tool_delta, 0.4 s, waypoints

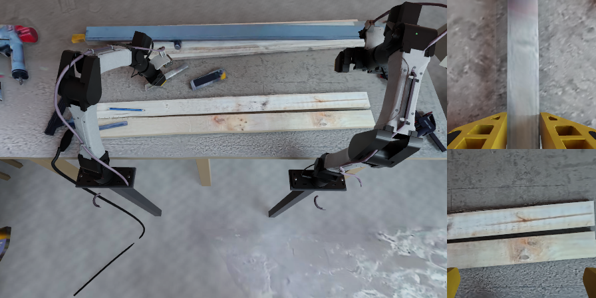R 429 613 545, 1 88 48, 100 0 -2, 94. L -258 890 710, 30 91 28, 64 3 -77, 22. Camera 924, 2 92 39, 100 -2 0

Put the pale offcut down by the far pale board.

R500500500500500500501 L502516517494502508478
